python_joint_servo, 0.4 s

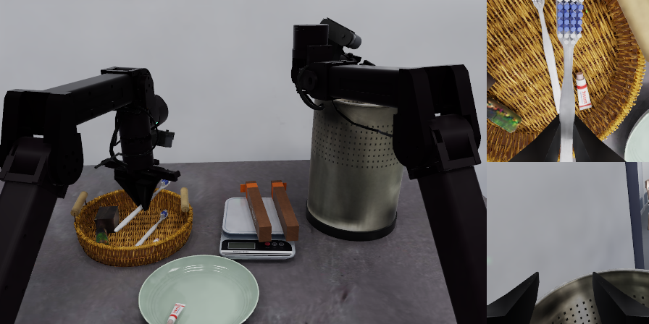R joints 20 125 116 5 71 20, 578 -279 339, 62 -78 -4, -76 -59 -26, 45. L joints -16 136 132 -87 1 13, 435 177 98, -5 -2 -100, -48 -87 4, 9. Camera -327 3 545, 91 -3 -42, -3 -100 0
right.servo_j([0.343, 2.181, 2.029, 0.087, 1.234, 0.344])
right.gripper.move(0.045)
left.servo_j([-0.280, 2.367, 2.304, -1.520, 0.011, 0.220])
left.gripper.move(0.009)

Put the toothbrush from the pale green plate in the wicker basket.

right.servo_j([0.345, 2.180, 2.042, 0.063, 1.245, 0.365])
right.gripper.move(0.046)
left.servo_j([-0.218, 2.494, 2.383, -1.474, -0.016, 0.289])
left.gripper.move(0.000)
